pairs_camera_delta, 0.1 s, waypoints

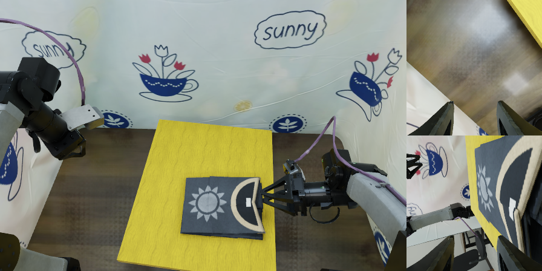R 158 151 664, -94 12 31, 31 65 70, 36. L -308 29 649, 8 43 90, 67 64 -36, 36. Camera 807, 0 -60 -80

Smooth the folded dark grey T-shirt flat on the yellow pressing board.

R: position x=+52 y=-17 z=-31 rotation rx=+6.1 ry=+14.1 rz=-23.3 grip=+1 | L: position x=-1 y=+0 z=+0 rotation rx=+0.3 ry=-0.2 rz=+0.0 grip=+1
